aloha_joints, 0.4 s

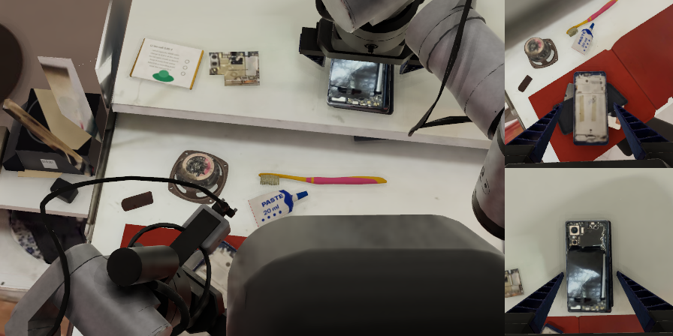R joints -94 -24 71 -33 -77 72 -50, 588 -124 138, 33 -5 -94, -14 -99 0, 103. L joints -11 30 -27 -133 25 87 83, 313 93 53, 40 -32 -86, -64 -77 -1, 99. Camera -43 40 1071, 46 -1 -89, -3 -100 0
[-0.184, 0.532, -0.471, -2.322, 0.433, 1.521, 1.442, 0.96, -1.635, -0.417, 1.239, -0.568, -1.351, 1.253, -0.870, 0.99]

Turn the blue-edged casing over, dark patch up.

[-0.141, 0.527, -0.508, -2.264, 0.391, 1.432, 1.466, 0.58, -1.635, -0.541, 1.246, -0.813, -1.331, 1.291, -0.735, 1.00]
